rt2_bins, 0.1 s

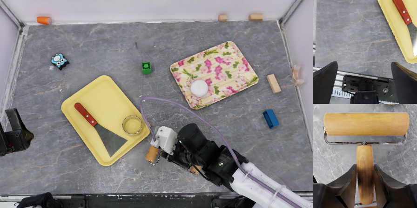R 174 -82 65, 24 59 -77, 93 -37 0, 25. L 191 344 242, 56 9 -82, 18 -98 1, 84. Camera 64 -39 817, 35 2 -94, 0 -100 -2

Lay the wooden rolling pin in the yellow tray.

0 135 137 129 128 128 123 255 128 128 128 128 128 128 0
